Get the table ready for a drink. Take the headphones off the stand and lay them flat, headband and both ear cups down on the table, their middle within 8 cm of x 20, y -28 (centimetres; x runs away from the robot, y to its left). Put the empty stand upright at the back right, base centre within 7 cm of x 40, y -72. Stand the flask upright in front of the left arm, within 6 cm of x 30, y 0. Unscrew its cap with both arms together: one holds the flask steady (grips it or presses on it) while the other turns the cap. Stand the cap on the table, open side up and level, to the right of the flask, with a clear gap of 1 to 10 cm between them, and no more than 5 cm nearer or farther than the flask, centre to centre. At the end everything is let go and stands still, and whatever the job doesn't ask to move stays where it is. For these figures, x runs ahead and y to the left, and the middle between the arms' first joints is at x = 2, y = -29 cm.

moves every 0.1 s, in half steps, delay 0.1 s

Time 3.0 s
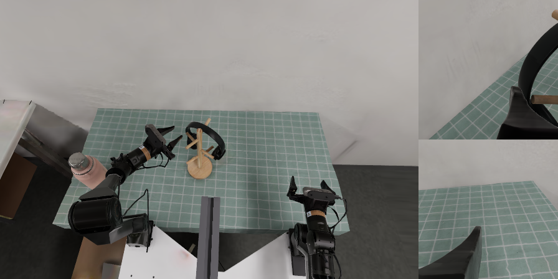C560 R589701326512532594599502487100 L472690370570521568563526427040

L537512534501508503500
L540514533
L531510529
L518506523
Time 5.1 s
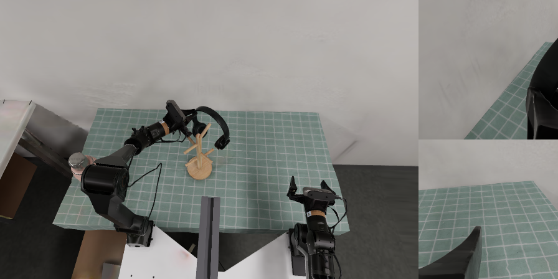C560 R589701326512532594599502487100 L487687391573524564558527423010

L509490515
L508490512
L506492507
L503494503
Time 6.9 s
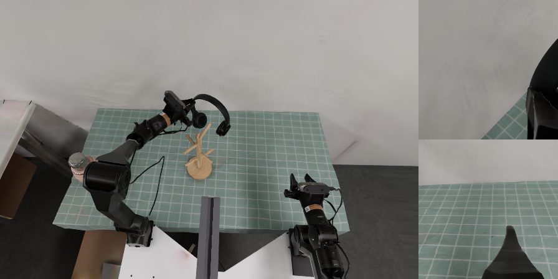C560 R580699330495535593600505504046 L484682401564522574570524432010

R433468532505470504500 L465488544497470497490
R428470534503470503500 L465502544494470499490
R426470533503470503500 L465512544490470502490
R421470531505470502500 L467530540487474505490
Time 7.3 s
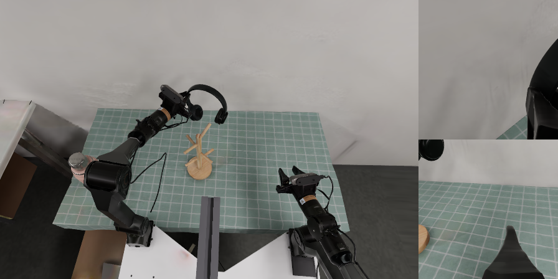C560 R568696335476536590597507522046 L479680408551523583580522445010

R417474529505470502500 L471542535483476508490
R414476527505470502500 L475550533483478510490
R438480521505480502500 L481536522486484507490
R437482518505482502500 L484540517486486507490
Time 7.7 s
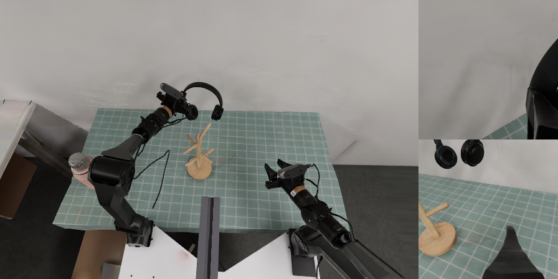C560 R555693339461536585592508539046 L474687414538533586586521454010

R427484518505480502500 L485546515483486508490
R413484519505476502500 L485554515481486509490
R436484516506484501500 L487542510484490506490
R436486511508484501500 L489544506484492506490
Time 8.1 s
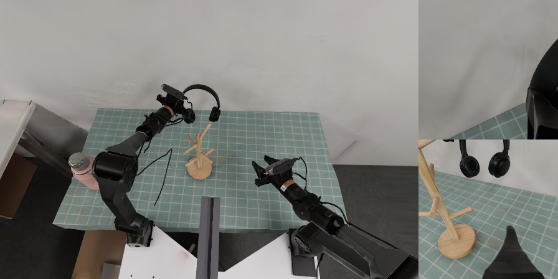C560 R543692341451535580586509549046 L471695416530543585589520459010

R426490509509482500500 L489546504482492507490
R415490510508480501500 L488554503477490507490
R437488509508486501500 L491542500482492507490
R434488506508486501500 L491544496481492505490
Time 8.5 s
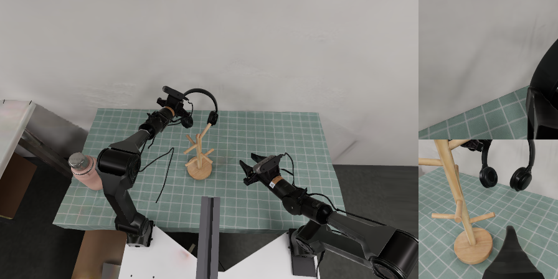C560 R532692343443534575581508558046 L469703416524553581590520461010

R424490504511484500500 L492546492479492504490
R417490505513482501500 L492550492477492503490
R437490505511488500500 L492540492479496502490
R444492504511490500500 L495534491482498501490
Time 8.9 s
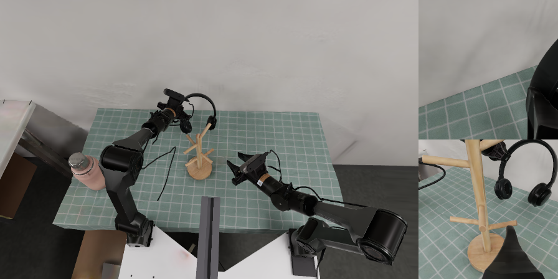C560 R520693343437533570576506565046 L468711415518563575592517464010

R447492501511490500500 L497528492484500502490
R453494503510492502500 L494526493487498501490
R460492502510494502500 L492524492488498501490
R466492503508494501500 L493520495491498500490
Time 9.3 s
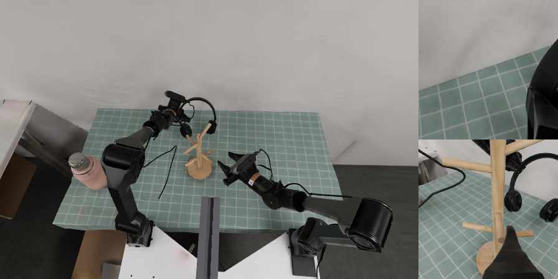C560 R512693343433530568572504569046 L468715413518570569592514463010

R471492500508494501500 L493516495493498501490
R475492502506496501500 L495512498493498501490
R476492500508496501500 L495512498493498501490
R476492500508496501500 L493512497493498501490
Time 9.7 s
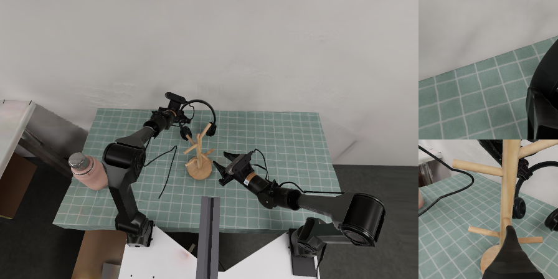C560 R508693343432529567571502571046 L467718412517573566592512463010

R478494501506496501500 L493512497493498501490
R482494501506498501500 L495510498
R488494501 L494506499
R493494501 L496504500
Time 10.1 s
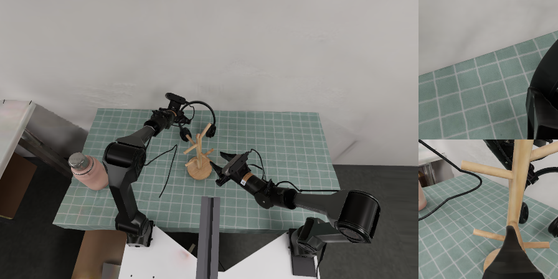C560 R506693343431528566569501572046 L467719411516575564592512463010

R495492502 L496502500
R495492502 L496502500
R495492502 L496502500
R497494503 L496502500
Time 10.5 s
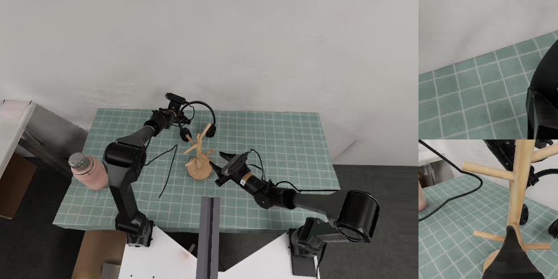C560 R505693343431527567569500572046 L467719411516575564592511463010

R497496501
hold
hold
hold
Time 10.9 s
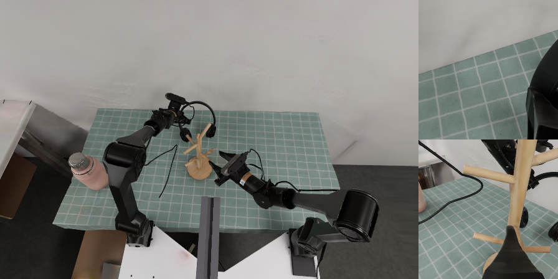C560 R505692343431526567569500572046 L467720411516575564592511464010

hold
R479506519
R456510540
R445512550
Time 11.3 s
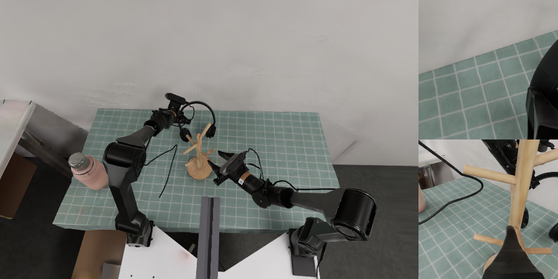C560 R503693345431527567569499572046 L467720411516575564592511463010

R441514555499498502500
R445516555
R451514551
R468510534
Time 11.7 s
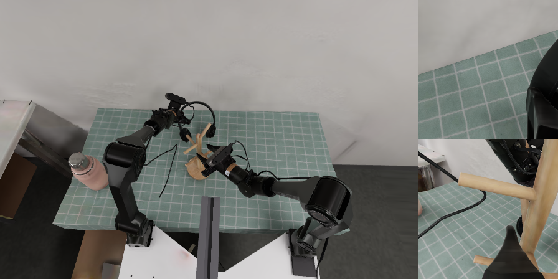C560 R492696353430527566569500573046 L467720411516575564592511463010

R482506521
R489506515
R495504511498500499460
R499504506498500499460
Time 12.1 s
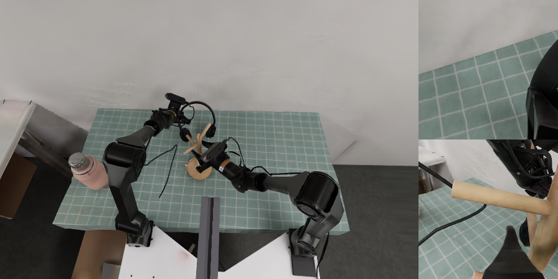C560 R488697357430526566569500573038 L467720411516575564592511463010

R503504503498500499470
R502504501498498499482
R502504501498498499481
R503504499499498497481
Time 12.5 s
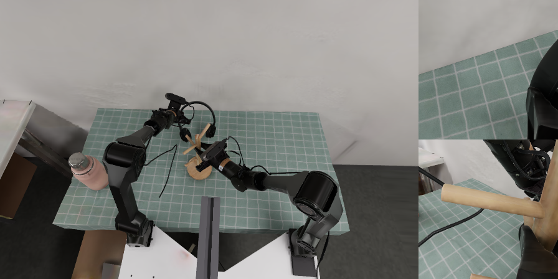C560 R488697358430526566569500573019 L467720411516575564592511463010

R501472498
R501438498
R501444498
R502450501
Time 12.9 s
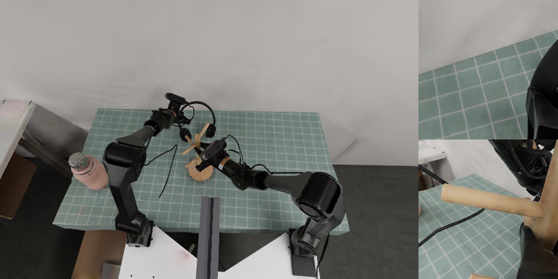C560 R488696357430531564568500574019 L467720411516575564592511463010

R502454505505502509490
R500456504507502510490
R499454506509502510490
R499452506509502510490
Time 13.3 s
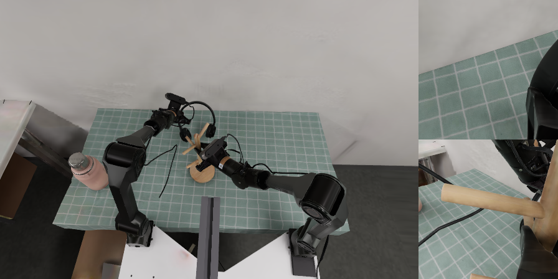C560 R488695357430533564567500574019 L467720411516575564592511463010

R499460506507502510490
R500472504506502507490
R500486504
R501494503
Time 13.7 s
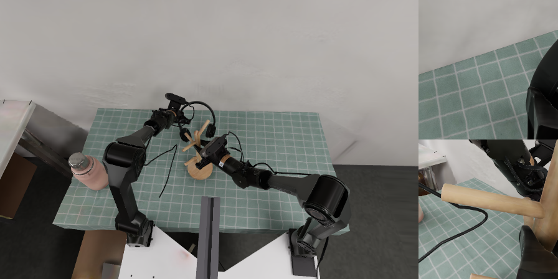C560 R488690357430529565568500573019 L467720411516575564592511463010

hold
hold
hold
hold
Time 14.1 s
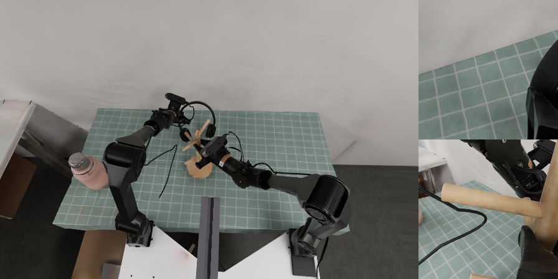C560 R488690357430528565568500573019 L467720411516575564592511463010

hold
R531500505500508500490
R561500510500514500490
R584502513500518500490
R563506510499514497490
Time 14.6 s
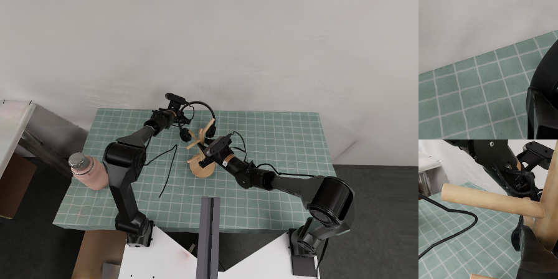C560 R494688358433527569572500570019 L467720411516575564592511463010

R561508510499514497490
R570506509499516497490
R585506511498518499490
R562508508498514499490
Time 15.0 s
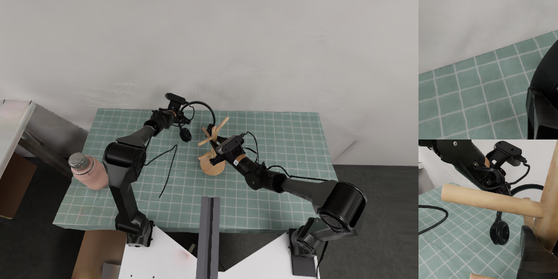C560 R505688361439527575578500563019 L467720411516575564592511463010

R562508508498514499490 L512506477491502500490
R571508507498516499490 L523514453481502498491
R585508511498518499490 L529520434472504499491
R562508508498514499490 L526512446478504499491
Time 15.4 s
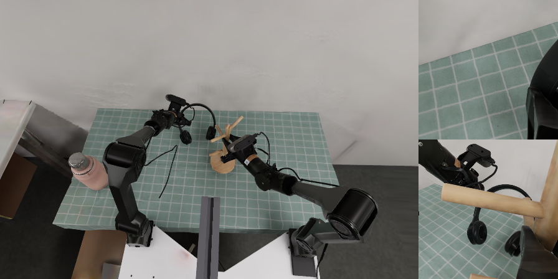C560 R517687363446526580583500555019 L468722408516579559592509463010

R560508507498514499490 L528510442478504499491
R567506506498514499490 L528510436478504499491
R583508510496518498490 L534514423472504499491
R559510506496512498490 L526510441478502499491
